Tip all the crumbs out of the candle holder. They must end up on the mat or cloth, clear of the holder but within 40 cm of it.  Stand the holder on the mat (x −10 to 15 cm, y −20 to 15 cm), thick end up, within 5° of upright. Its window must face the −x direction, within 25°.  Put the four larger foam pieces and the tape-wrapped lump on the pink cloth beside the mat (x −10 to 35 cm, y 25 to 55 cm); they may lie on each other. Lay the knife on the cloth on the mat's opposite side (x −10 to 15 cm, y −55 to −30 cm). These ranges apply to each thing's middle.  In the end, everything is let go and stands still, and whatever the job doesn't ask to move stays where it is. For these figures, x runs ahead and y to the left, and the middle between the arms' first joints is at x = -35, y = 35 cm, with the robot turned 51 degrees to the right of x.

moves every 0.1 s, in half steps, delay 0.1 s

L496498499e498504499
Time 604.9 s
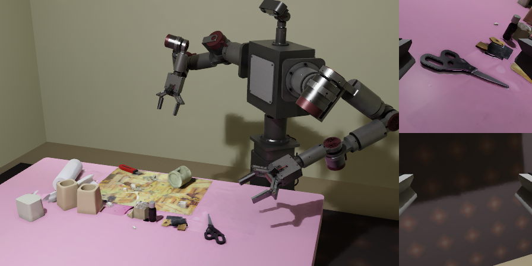C520 R457684822472595490414480547082e476639879 L534683604412539473462475589082e670633651

R506504500 L490496486501496503500e494514494
R506504500 L478494479509490510500e488530487
R503502499 L465488473504490512500e480546480
R503502499 L454486468500490511500e471558475
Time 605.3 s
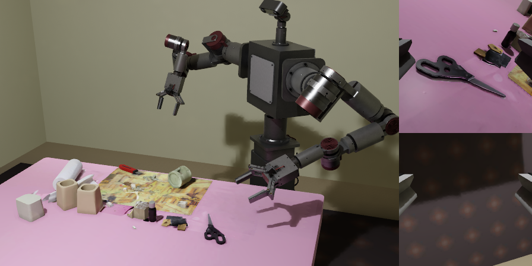C520 R457684822472595490414480548082e476639879 L530682603411536471460471587082e668638650

R504502499 L444488467506488513500e460568469
R504504499 L436496472512488513500e449576465
R504504499 L425502479512490509500e436580460
R504502499 L416508491513494505500e422582457
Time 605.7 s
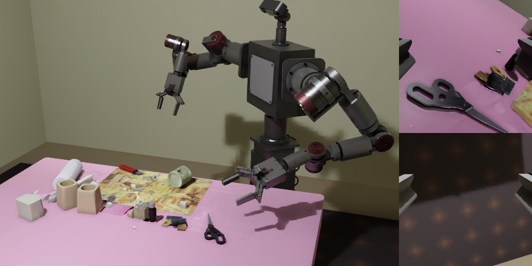C520 R457684822472595490414480548082e476639879 L518681597411530465456464582082e659652644

L409514505514498503500e410580455
L401520522513502498500e399574451
R503502499 L396522541510510491500e384568450
R503504499 L394522557509516486500e374556448
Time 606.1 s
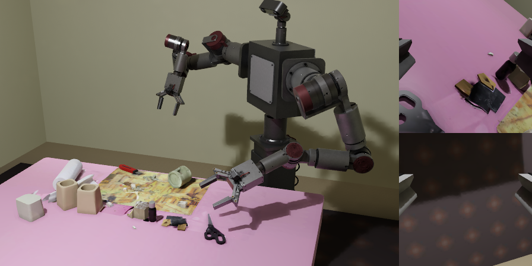C520 R457684822472595490414480548082e476639879 L498686601412535469455458579082e639668634

R502502501 L398518571506522483500e367544450
L406512579497528480500e363528450
L417508583492530476500e360514452
L431502579488534474500e361498454
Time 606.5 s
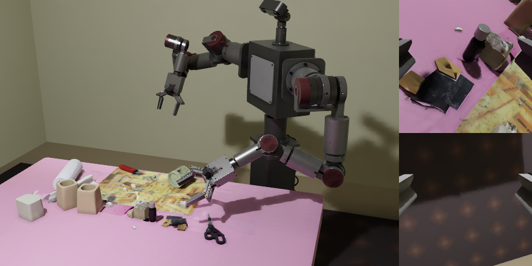C520 R457684822472595490414480548082e476639879 L478692618414549485465465587082e612676624

L447496570482536474500e370484455
L463494557477536475500e377472458
L477490541473534475500e386462463
L490486522471532475500e395456466
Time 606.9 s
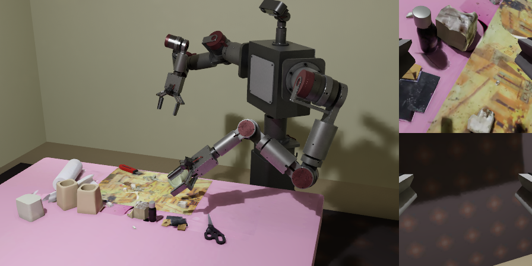C520 R457684822472595490414480547082e476639879 L469693634424565499486485598082e585672616

L499482508470530476500e405450470
L504478495471526479500e420450473
L510478484473522480500e432450477
L511480481478516484500e445454480
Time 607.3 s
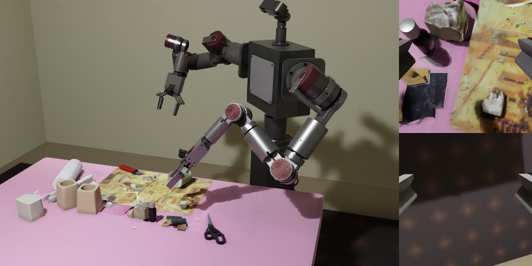C520 R457684822472595490414480547082e476639879 L470691636437578499509509599082e567663610

L511482481481512487500e459462483
L509486482486508491500e470472489
L505490487494504494500e483484494
L503496492e492494497
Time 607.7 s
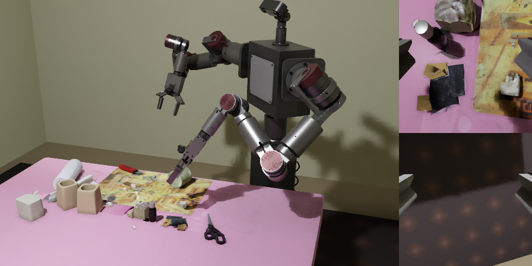C520 R457684822472595490414480547082e476639879 L472688633444582494519521596082e559656607

hold
L503502497
L503502497
L503502497
L503504497
L503502497
L503502497
L501502496
L503502497
L503502497
L503502497
L503502497
L501502496
L501502496
L503502497
L503504497
L503502497
L503502497
L503502497
L503502497
L501502496
L501502496
L503504497
L503504497
L503502497
L504508501499500496500e497498501
L503524510498504489500e488492504
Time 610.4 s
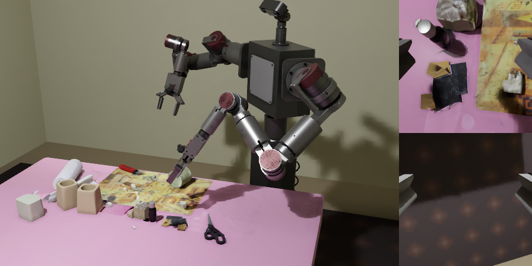C520 R457684822472595490414480547082e476639879 L472687633445583493520521596082e557655607

L507540517497510478500e474482508
L511550523496512469500e461470514
L514550526498512465500e453460517
L520544528499514461500e450454520
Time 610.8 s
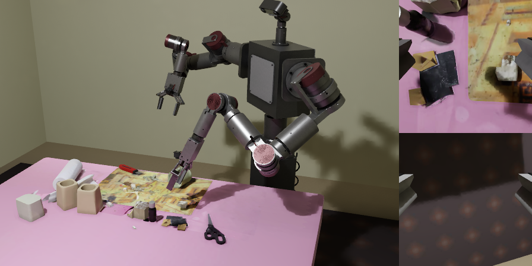C520 R457684822472595490414480547082e476639879 L474697636461592494531520593082e551650610

L525534524500512460500e449448522
L528520523503508463500e454446522
L526506522505504468500e461450520
L523498519507502475500e468456518
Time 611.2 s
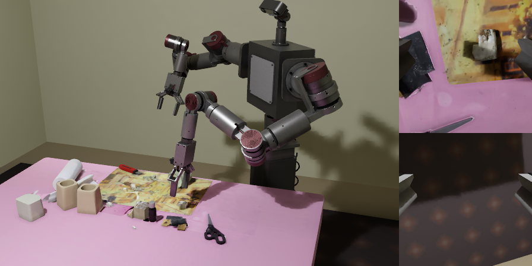C520 R457684822472595490414480547082e476639879 L480704641488599496544509589082e541640614

L516492514507500481500e478466513
L510494508504500489500e487478508
L504496506e495490502
hold
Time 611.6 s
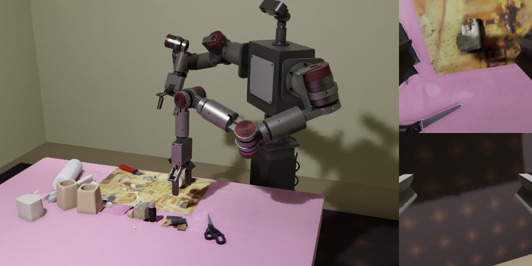C520 R457684822472595490414480547082e476639879 L482704644499600499546501589082e537634617

hold
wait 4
L499532502500494500500e506512502
L498594506500488500500e516536508
L503606503501490498500e519542511
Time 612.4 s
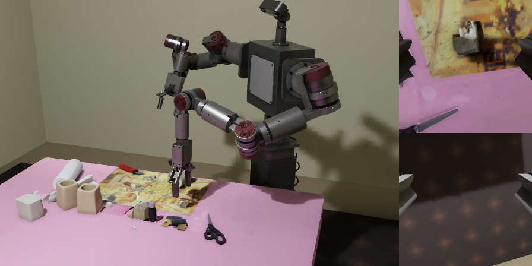C520 R457684822472595490414480547082e476639879 L482709644499600500543501590082e538635617

L508556501e511524506
L504514501
hold
hold
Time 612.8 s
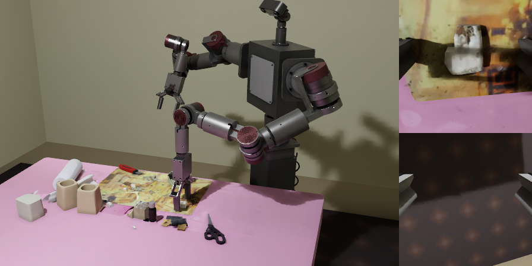C520 R457684822472595490414480547082e476639879 L483719645500600500540500592082e540640618

hold
L500502500
L500504500
L500504500
L500504500
L500504500
L500506500
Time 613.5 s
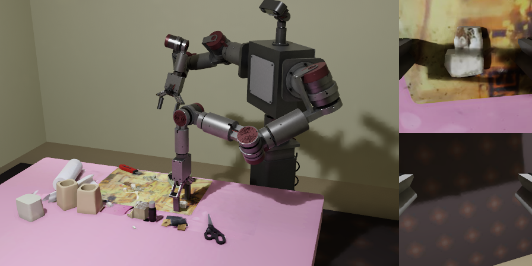C520 R457684822472595490414480547082e476639879 L482720645500600500540500592082e540640618

L500506500
L502506501
L502504501
L500504500
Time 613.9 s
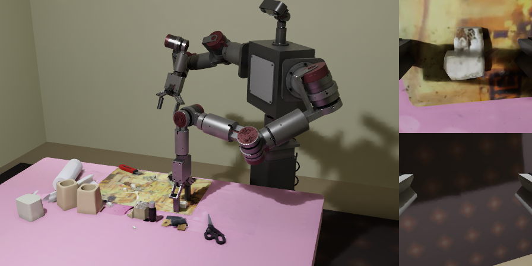C520 R457684822472595490414480547082e476639879 L482721645500600500540500592082e540640619

L500500500
L500500500
L500500500
L500496500
L500496500
hold
L500478500500500500495
L500458500500500500495
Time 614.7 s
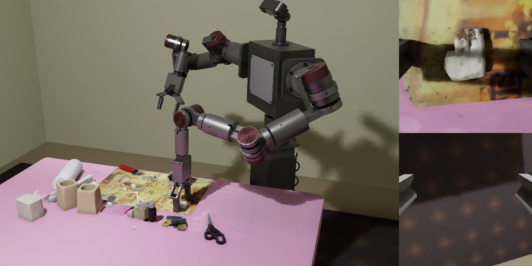C520 R457684822472595490414480547082e476639879 L483720645500600500540500592082e540640619

L498470499500500500489
L498492499500500500489
L498498499500500500489
L500500500500500500489
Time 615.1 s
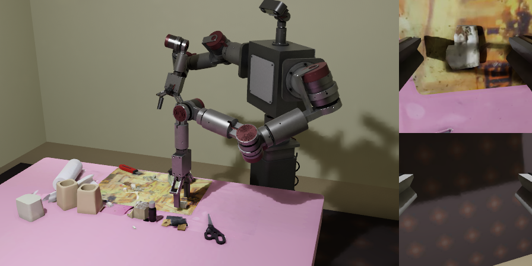C520 R457684822472595490414480547082e476639879 L482716645500600500540500591070e539638618

L500500500500500500489
L500500500500500500489
L500500500500500500489
L500500500500500500489
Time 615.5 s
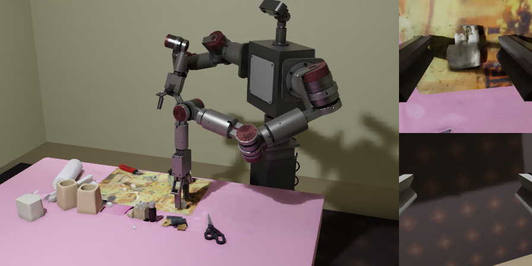C520 R457684822472595490414480547082e476639879 L482716645500600500540500592054e539638618

L500500500500500500489
L500500500500500500489
L500500500500500500489
L500500500500500500489
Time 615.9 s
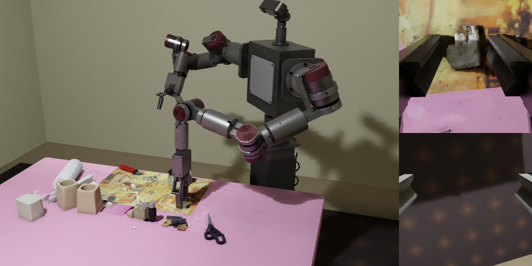C520 R457684822472595490414480547082e476639879 L482716645500600500540500592039e539638618

L500500500500500500489
L500500500500500500489
L502500501500500500489
L500500500500500500489
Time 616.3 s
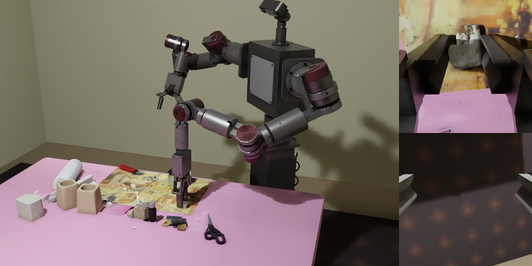C520 R457684822472595490414480547082e476639879 L482716645500600500540500591027e539638618

L500500500500500500495
L500500500500500500495
L500490500500500500495
L500480500500500500505
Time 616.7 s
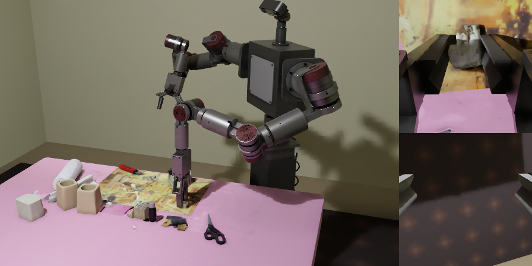C520 R457684822472595490414480547082e476639879 L483715645500600500540500591027e539638618

L498458499
L498440499
L498434499
L498436499
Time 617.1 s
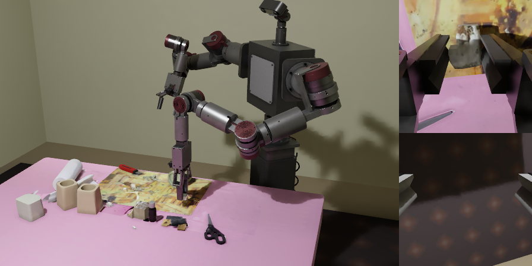C520 R457684822472595490414480547082e476639879 L483706645501600500540500591027e537634618

L497462501
L497488501
hold
hold
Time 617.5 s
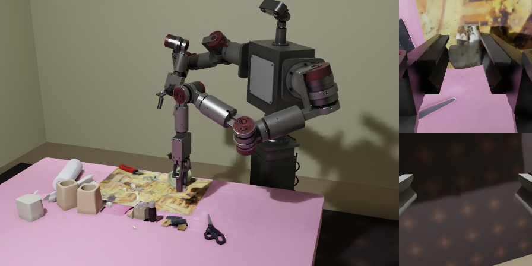C520 R457684822472595490414480547082e476639879 L482700645500600500540500591027e535631619

L527510527498504493500e499506515
L597530586492514476500e494516557
L673540635483526458500e493526602
L710530636476536453500e501528626
L690510603473536463500e510526619
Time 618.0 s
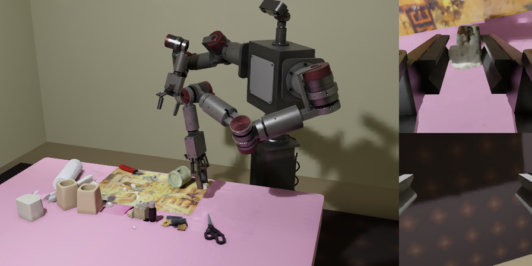C520 R457684822472595490414480547082e476639879 L508705663521597489550499587027e535634631

L624500557480526478500e513516583
L549498522495512492500e507506532
L509500503
hold
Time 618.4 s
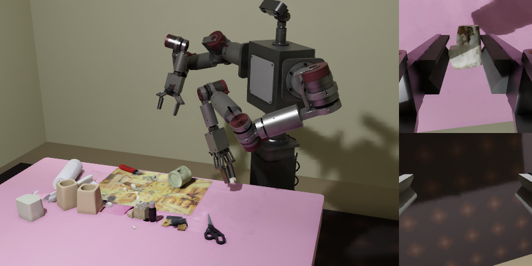C520 R457684822472595490414480547082e476639879 L530706674531592475562500578027e536637646

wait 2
L502512501
L502524501
L500528500
L500528500e494490494
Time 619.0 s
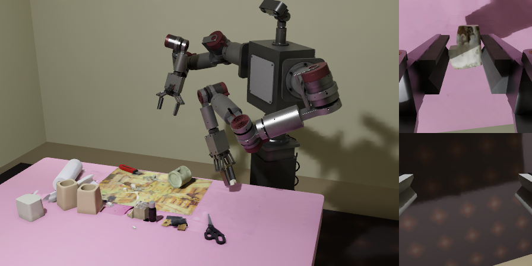C520 R457684822472595490414480547082e476639879 L530709674532592475562500578027e537638645

L502518501e490482492
L497510497
L496514499
L500512500
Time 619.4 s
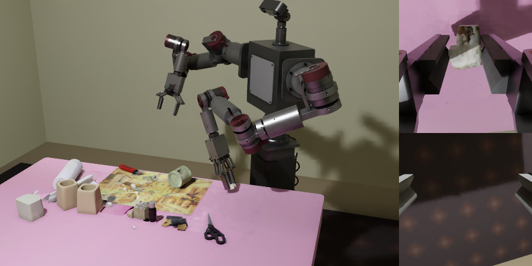C520 R457684822472595490414480547082e476639879 L530713674532592475562500578027e536637644

L500508500
L500504500498500499516e494490498
L500502500500500500516e494488498
L498500499500500500511
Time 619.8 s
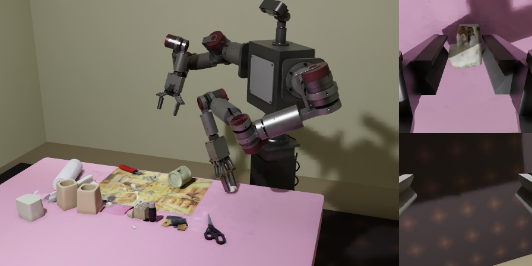C520 R457684822472595490414480547082e476639879 L530715674532591475562499578035e536637644

hold
hold
hold
hold
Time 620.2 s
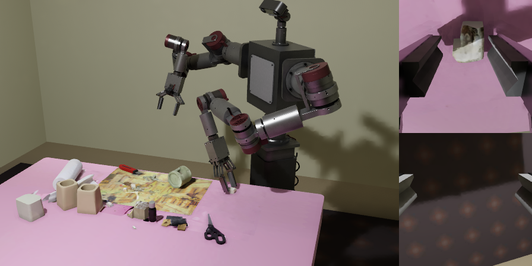C520 R457684822472595490414480547082e476639879 L530715674532591475562500579041e536636644

L498488499
L500480500
L500454500500500500540
L500432500500500500540
L496458501501502503529
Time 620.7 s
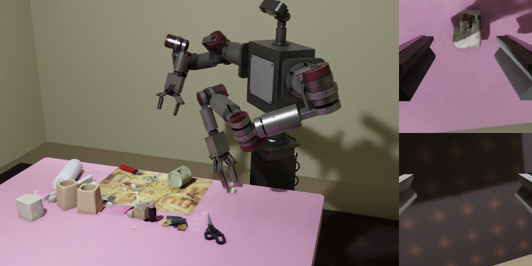C520 R457684822472595490414480547082e476639879 L530708674533591475562500579062e535634643

L496490501501502503511e492482493
Le495486496
hold
hold
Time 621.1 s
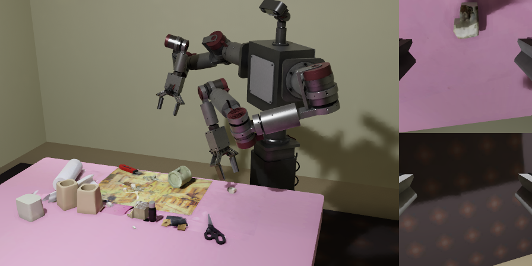C520 R457684822472595490414480547082e476639879 L530704674532591475563500578082e533630642

hold
L490502498502498501500e499498497
L463510497509494503500e496492482
L422518491517488511500e493484461
L380518478523482519500e493478444
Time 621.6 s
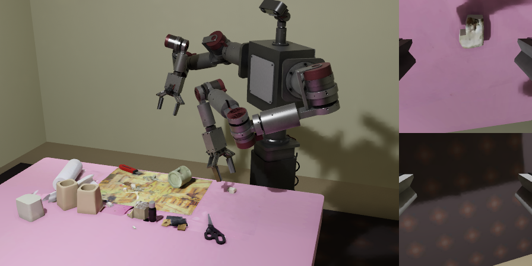C520 R457684822472595490414480547082e476639879 L524706674530593481561497579082e533629639

L344512456525480526500e495472432
L317502430524478534500e498468423
L302486401521480542500e504466418
L301468373515482546500e508466418
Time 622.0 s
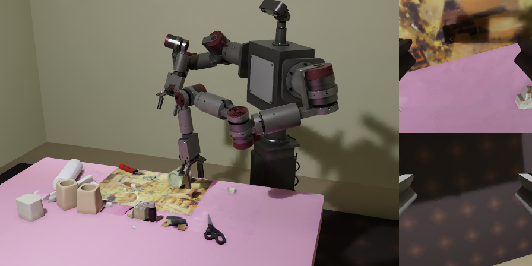C520 R457684822472595490414480547082e476639879 L490708664510599502552493585082e532623625

L318454356509482546500e512468426
L350448356505486540500e514474437
L390452380501490532500e513480453
L438468424500492519500e508488471
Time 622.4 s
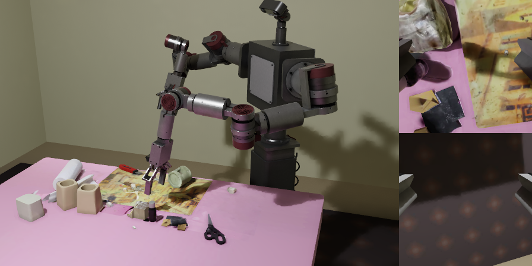C520 R457684822472595490414480547082e476639879 L454699636479597507544503590082e534618612

L479488469498496506500e503494491
L496496494
L500500500
hold
